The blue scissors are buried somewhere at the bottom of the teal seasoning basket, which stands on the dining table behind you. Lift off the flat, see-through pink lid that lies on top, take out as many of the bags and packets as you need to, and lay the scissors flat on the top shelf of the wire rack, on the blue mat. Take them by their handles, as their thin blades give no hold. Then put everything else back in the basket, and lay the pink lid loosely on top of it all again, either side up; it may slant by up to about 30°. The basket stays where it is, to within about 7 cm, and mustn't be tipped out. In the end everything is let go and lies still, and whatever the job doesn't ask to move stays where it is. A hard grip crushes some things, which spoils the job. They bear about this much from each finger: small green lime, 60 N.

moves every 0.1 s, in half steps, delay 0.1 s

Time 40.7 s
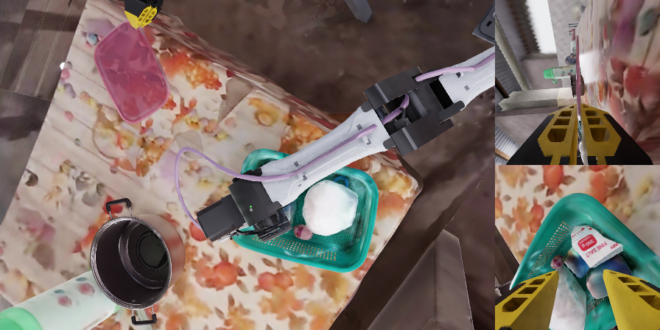C612 R438707200478592468452518586061 L354710297456506410504600505002

R510500491494604487505
R509506492495598491500
R503522497497580494500
R496532498500564497500
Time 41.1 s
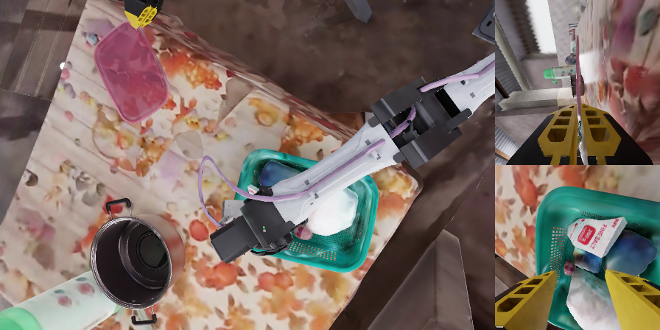C612 R441709196474594478502523597066 L354710297456506410504600505002

R490548501501544499500
R487560501506528500500
R486556499507518502500
R485546495507512505500
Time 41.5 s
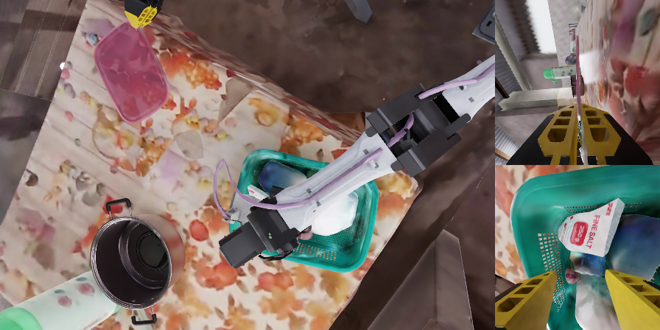C612 R441716196474595482518523596066 L354710297456506410504600505002

R486528488504508507500
R484516485502508509500
R482516483503508506500
R482516483503508506500
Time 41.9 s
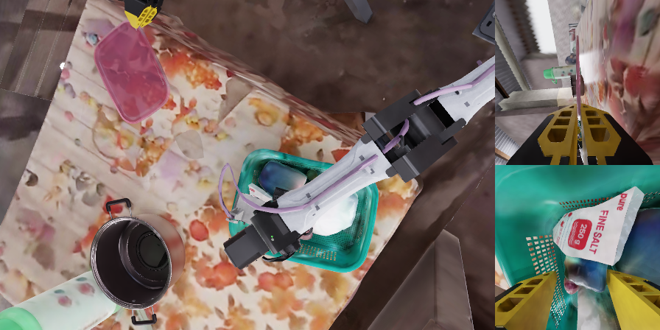C612 R439721193473595483521523595066 L354710297456506410504600505002

R488520489504508504500
R493522495507508505500
R495528494507506505500
R495534494507506505500
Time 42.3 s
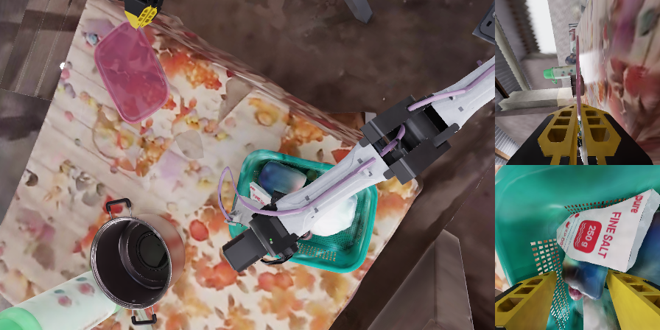C612 R438722192472595483522523595066 L354710297456506410504600505002

R496536496505506503500
R496538496507504502500
R496538496507504502500
R496536496506504500500
